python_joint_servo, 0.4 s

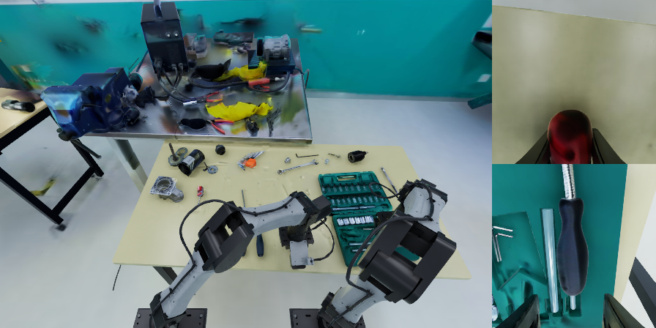R joints -43 95 71 -67 0 43, 212 -427 92, 1 1 -100, -100 -6 -1, 44. L joints -59 132 108 -66 2 116, 222 -155 20, -3 -1 -100, -8 100 0, 26. Camera -113 -15 809, 68 2 -74, 1 -100 -3
right.servo_j([-0.754, 1.655, 1.243, -1.162, -0.008, 0.758])
right.gripper.move(0.044)
left.servo_j([-1.037, 2.310, 1.884, -1.154, 0.030, 2.027])
left.gripper.move(0.026)

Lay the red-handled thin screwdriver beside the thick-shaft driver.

left.servo_j([-1.043, 2.303, 1.869, -1.157, 0.044, 2.048])
left.gripper.move(0.000)
